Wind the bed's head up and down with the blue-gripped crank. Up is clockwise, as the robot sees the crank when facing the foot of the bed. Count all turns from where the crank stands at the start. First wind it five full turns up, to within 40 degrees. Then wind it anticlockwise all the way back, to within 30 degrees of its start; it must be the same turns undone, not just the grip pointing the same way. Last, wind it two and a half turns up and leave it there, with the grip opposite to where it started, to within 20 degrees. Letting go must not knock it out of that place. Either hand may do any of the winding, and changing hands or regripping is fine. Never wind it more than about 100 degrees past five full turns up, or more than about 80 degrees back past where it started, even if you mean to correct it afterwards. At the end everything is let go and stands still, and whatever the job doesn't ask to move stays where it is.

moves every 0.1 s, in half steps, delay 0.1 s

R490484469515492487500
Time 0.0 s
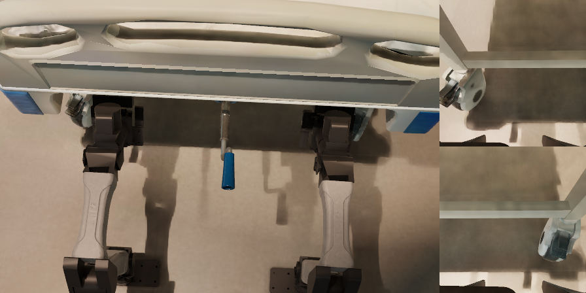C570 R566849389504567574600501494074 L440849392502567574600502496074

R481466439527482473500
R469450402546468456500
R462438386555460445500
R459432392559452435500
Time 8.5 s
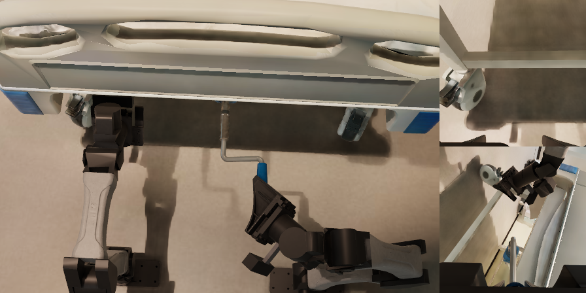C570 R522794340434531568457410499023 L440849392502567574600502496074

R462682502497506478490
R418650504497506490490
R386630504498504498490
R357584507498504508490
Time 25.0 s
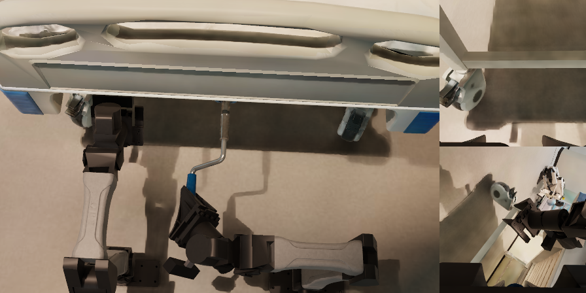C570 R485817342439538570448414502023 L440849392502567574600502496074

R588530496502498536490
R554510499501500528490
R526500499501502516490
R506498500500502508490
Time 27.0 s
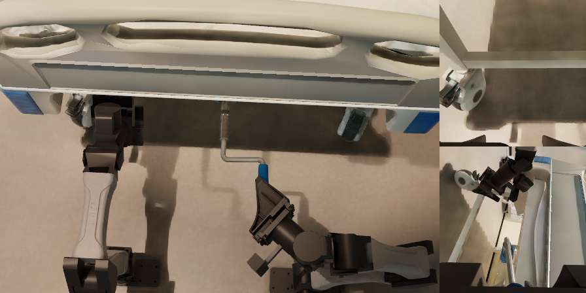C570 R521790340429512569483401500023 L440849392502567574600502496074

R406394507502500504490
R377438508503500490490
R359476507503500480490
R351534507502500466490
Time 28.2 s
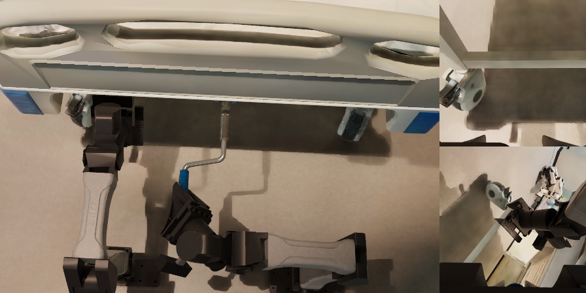C570 R481811342440540570447415503023 L440849392502567574600502496074

R616596494502496502490
R643548493501498512490
R661504494501500522490
R660448498500502534490
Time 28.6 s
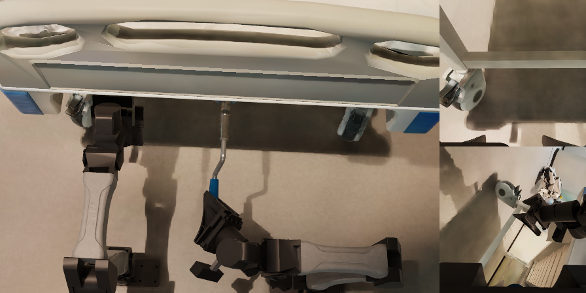C570 R499823341436535568452412500023 L440849392502567574600502496074

R658404500502506544490
R626362502501506552490
R600334503499508552490
R552326505500506544490
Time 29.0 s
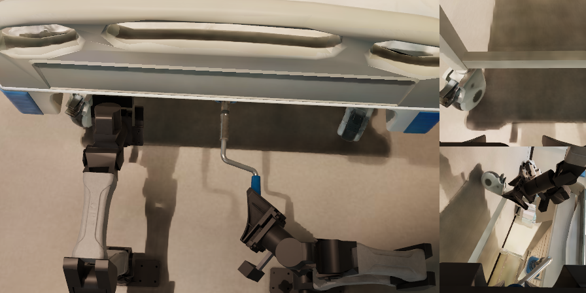C570 R521809340430520568472404499023 L440849392502567574600502496074

R518336507500506532490
R476360507501506518490
R444368507501502512490
R406398507502502502490
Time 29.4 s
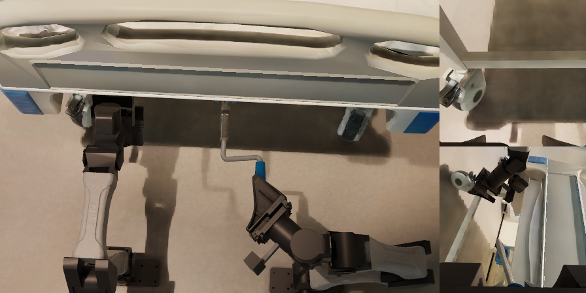C570 R519786341429512569484401501023 L440849392502567574600502496074

R379426508502500492490
R361478507503500480490
R351518507504500468490
R358574505502498456490
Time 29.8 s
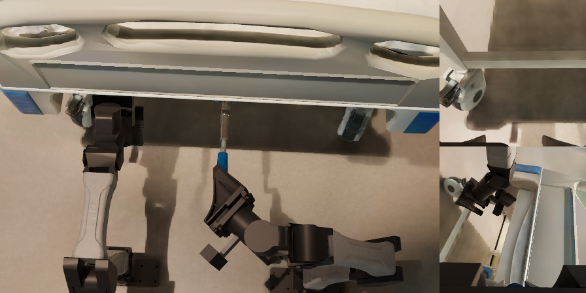C570 R498777342430518569477403503023 L440849392502567574600502496074

R364612503503498448490
R396646503503496446490
R420672500503496446490
R464682498502496454490
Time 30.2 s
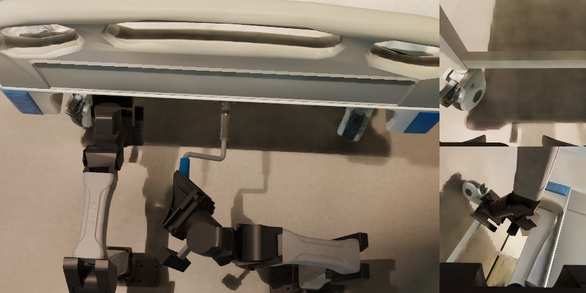C570 R480792342436532569458409503023 L440849392502567574600502496074

R500682496502496460490
R546652496503496480490
R576628496502496492490
R612592494502496504490
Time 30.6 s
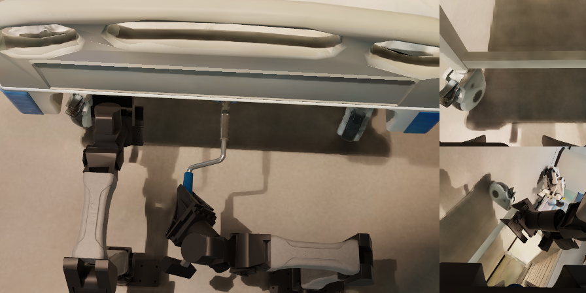C570 R483815342440539570447415502023 L440849392502567574600502496074

R641560493501498510490
R657504494501500522490
R666460496500502532490
R654406500502504542490
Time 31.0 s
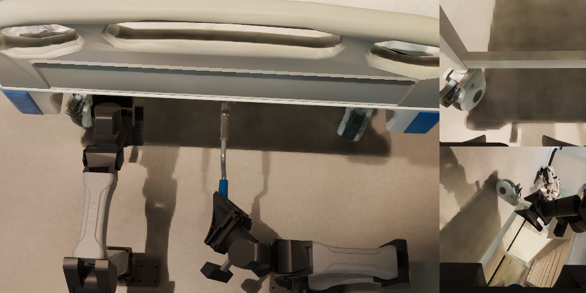C570 R504823341435534568453411500023 L440849392502567574600502496074

R636368501501506552490
R596338503499506550490
R564324505500506546490
R514340507500506530490
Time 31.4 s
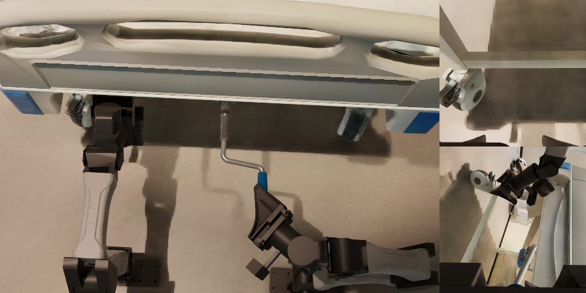C570 R523802340429516568478402500023 L440849392502567574600502496074

R486356507501506520490
R446382505500502504490
R426400506500502492490
R424438506501500476490
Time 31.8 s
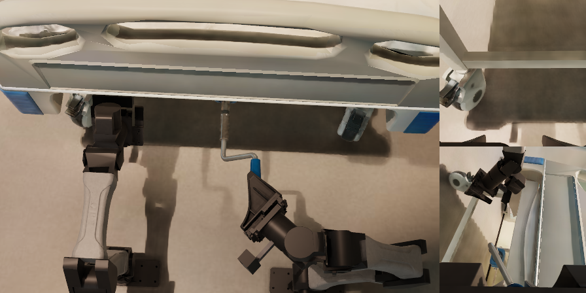C570 R515782341429514569482402501023 L440849392502567574600502496074

R428470504502500462490
R460492502504500468490
R490500501503500478490
R506502500504498490490
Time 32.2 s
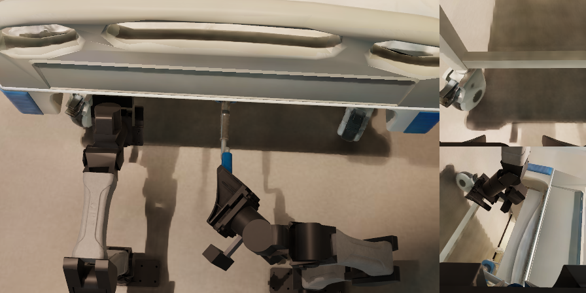C570 R503777341432525569468405503023 L440849392502567574600502496074

R510502501504498492490
R510502501504498492490
R510502501504498492490
R510502501504498492490
R510502501504498492490
R536502500504500494490
R562502499504500494490
R602534497505500484490
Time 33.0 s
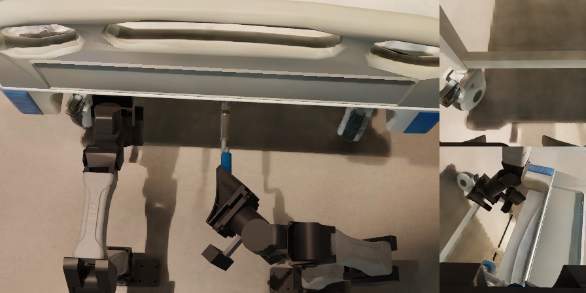C570 R503777341432525569468405503023 L440849392502567574600502496074

R636568497503500474490
R638620497504500464490
R620664498502502454490
R570690500502502456490
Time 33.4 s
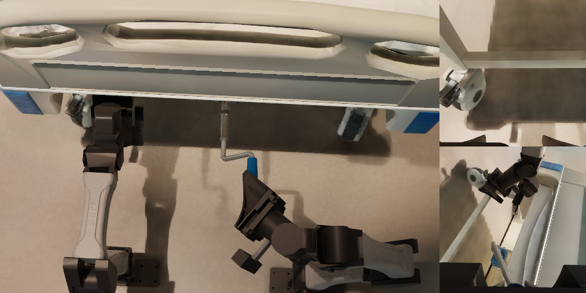C570 R518786341432527568464407501023 L440849392502567574600502496074

R526702501500504458490
R470688502500504468490
R434670505499506478490
R394630507500506492490
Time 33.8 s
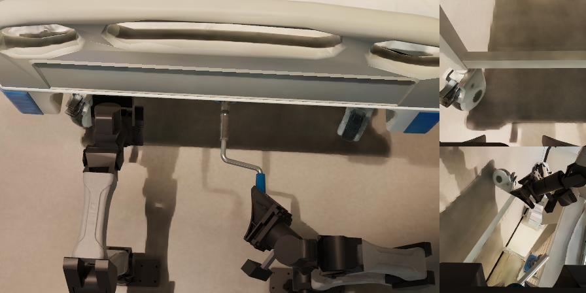C570 R520811340435533568454411500023 L440849392502567574600502496074

R366598505500504504490
R343544506499504514490
R329502507499502524490
R339442508500500534490
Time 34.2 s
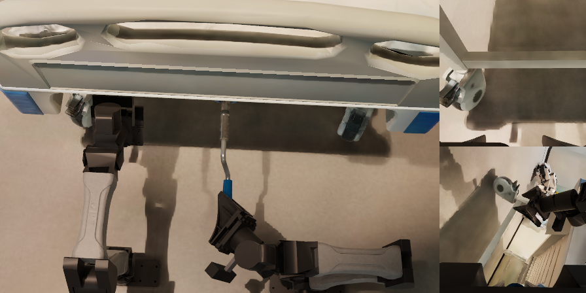C570 R500823341435531570457410500023 L440849392502567574600502496074

R355396507500500540490
R394358507500498538490
R424334504502498536490
R474324503503496528490
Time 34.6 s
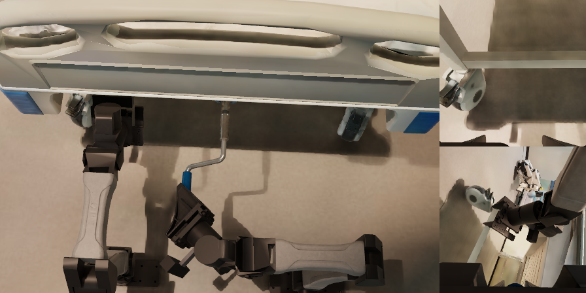C570 R479808342433520571473404502023 L440849392502567574600502496074

R512322503503496518490
R558348501504494504490
R586366498504494496490
R620400498504494492490
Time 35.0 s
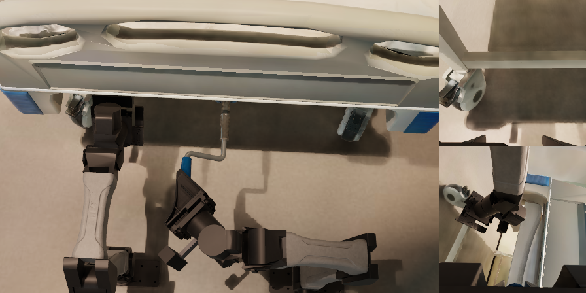C570 R483785342432518571477403503023 L440849392502567574600502496074

R652422496505496488490
R674472495505496482490
R699516494505498474490
R691578494504500466490
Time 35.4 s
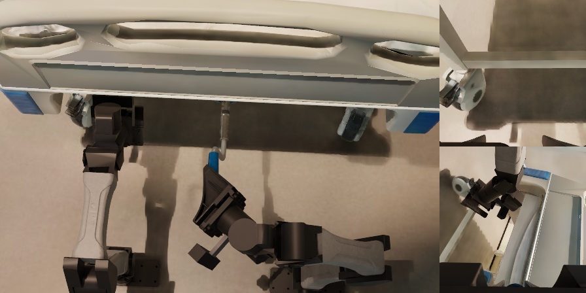C570 R500777341431524569470405503023 L440849392502567574600502496074

R666630494504500456490
R612670500502504456490
R568692499502504456490
R510694501502504462490
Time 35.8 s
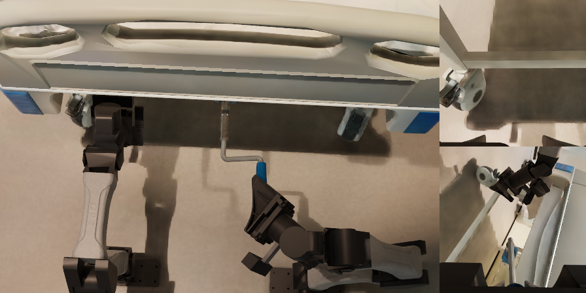C570 R522793340433530568460408500023 L440849392502567574600502496074

R470688502500506470490
R426656504499506484490
R392632507498504494490
R361584507500504506490
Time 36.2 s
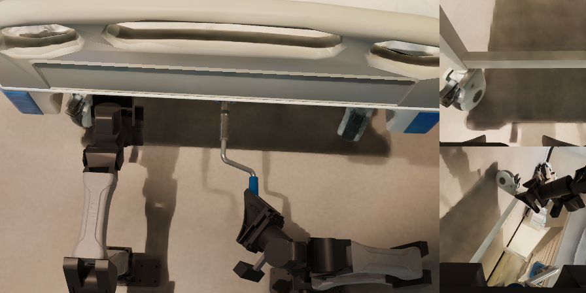C570 R516817340435533569454411500023 L440849392502567574600502496074

R336548506499502516490
R329488507499500526490
R335440508500500538490
R367388507500498538490
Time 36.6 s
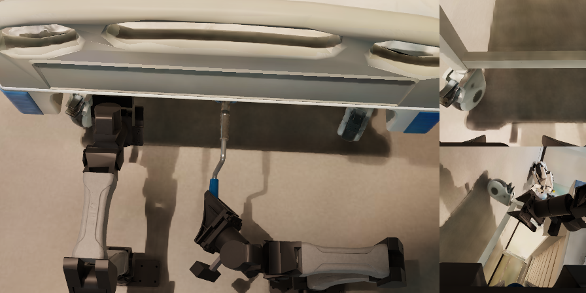C570 R493821341435528570461408501023 L440849392502567574600502496074

R390354506500498538490
R438332505502496532490
R474318503503496528490
R524334501503494514490
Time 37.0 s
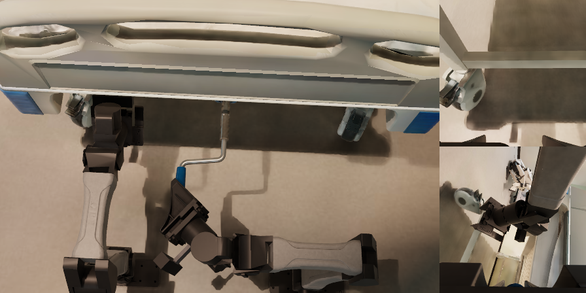C570 R478800342432517571478402502023 L440849392502567574600502496074

R558346501504494504490
R594376499504494496490
R624394498504496492490
R654436496505496488490
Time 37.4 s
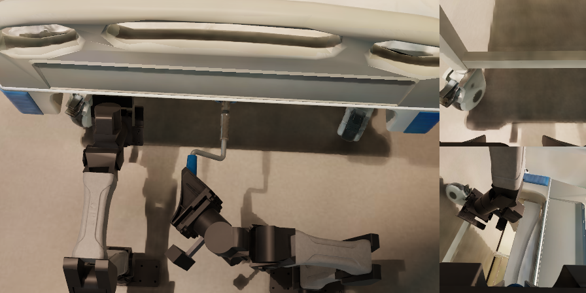C570 R486782342431520570474403503023 L440849392502567574600502496074

R682470495505498482490
R693528494505498474490
R695582494504500462490
R652638496504502456490
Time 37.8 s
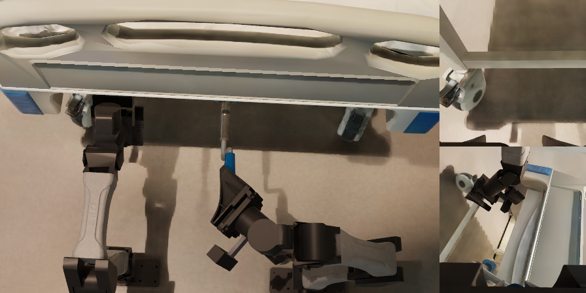C570 R508779341431524568468405502023 L440849392502567574600502496074

R614674498502504452490
R556692501502504458490
R510700501500504460490
R458682504499504472490
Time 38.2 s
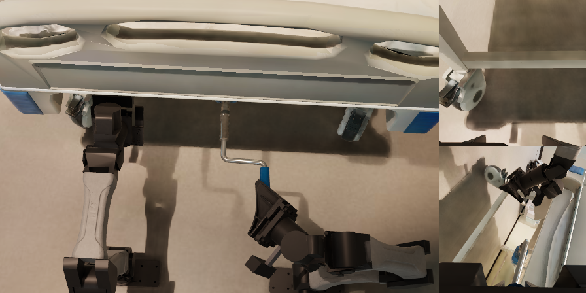C570 R523801340434532568457410500023 L440849392502567574600502496074

R422662504499504482490
R394616507500504498490
R374578506499504512490
R380534504499502516490
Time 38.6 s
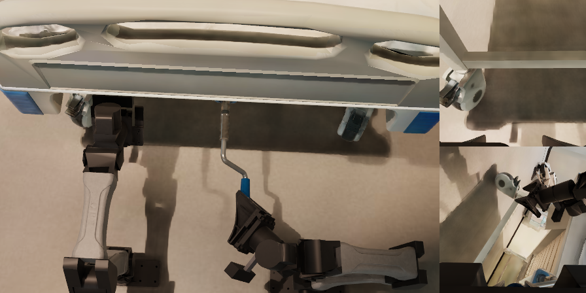C570 R511820340435532569456410500023 L440849392502567574600502496074

R390500504499502522490
R430490502499500518490
R462490502499498514490
R486496501500498508490
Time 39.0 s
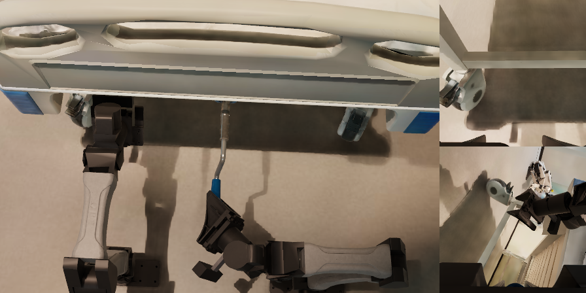C570 R497822341435528570461408500023 L440849392502567574600502496074

R490496501500498506490
R490496501500498506490
R490496501500498506490
R490496501500498506490
R490496501500498506490
R494498502500498506529
R500500500500500506529
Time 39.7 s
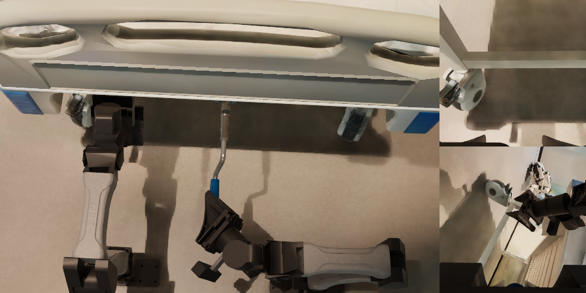C570 R496822341434528570462408500023 L440849392502567574600502496074

R502500500500500506540
R508508500500500498522
R524510499498500494514
R538510498499500490508
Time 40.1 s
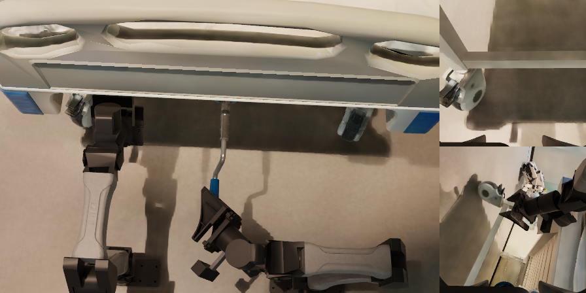C570 R496819341432523569468405500067 L440849392502567574600502496074

R566502497499500490500
R586496496501500486500
R594494497499500484500
R592494497499500484500
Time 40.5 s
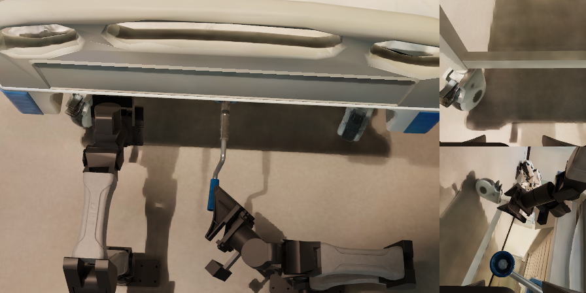C570 R504816341431521569471404500074 L440849392502567574600502496074

R574502498499502480500
R560516497499502478500
R538524500499502478500
R522530499501502478500
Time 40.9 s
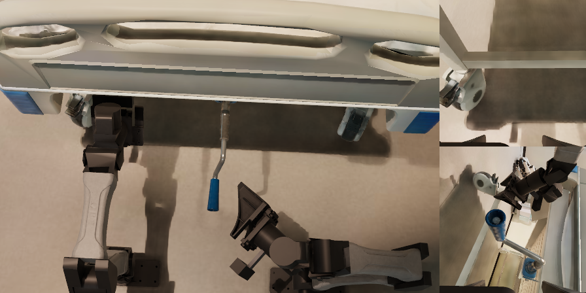C570 R516810341431520569473404501074 L440849392502567574600502496074

R514530499501502480500
R512526501501502484500
R510524501501502484500
R510522501501502486500
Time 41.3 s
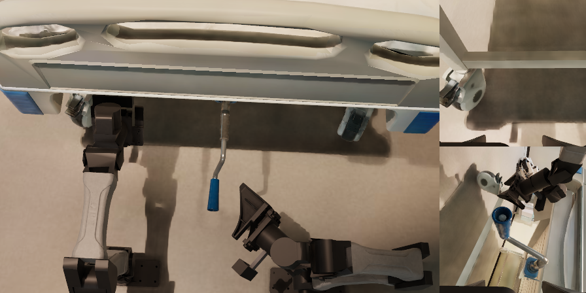C570 R516811341431521569471404501074 L440849392502567574600502496074

R510522501501502486500
R510522501501502486500
R510522501501502486500
R510522501501502486500
R510520501501502486500
R508518500501500490500
R504512500498500492500
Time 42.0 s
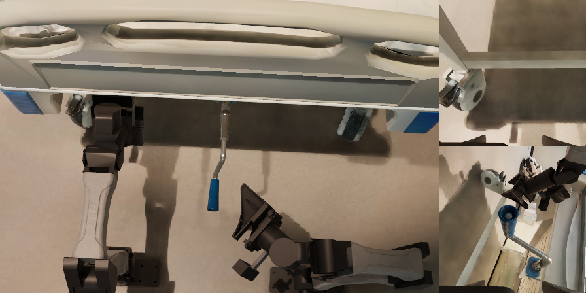C570 R517813341432524570467406500074 L440849392502567574600502496074

R502508500
R500508500
R498506500
R498504500
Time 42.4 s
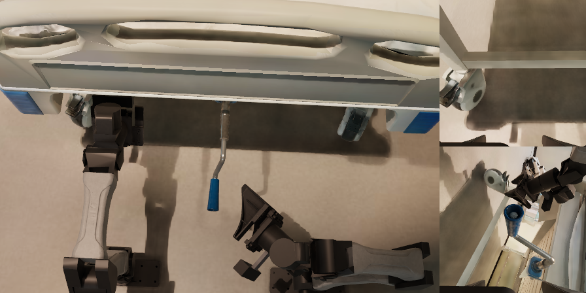C570 R518814341433525570465406501074 L440849392502567574600502496074

R496502498
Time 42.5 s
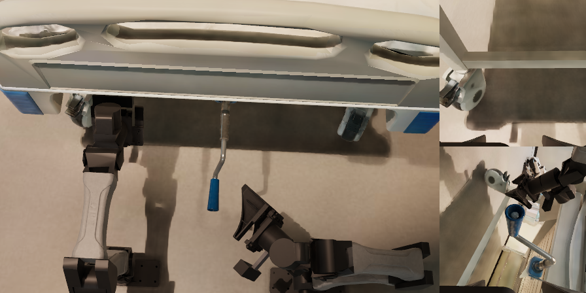C570 R518814341433526570465406501074 L440849392502567574600502496074

done
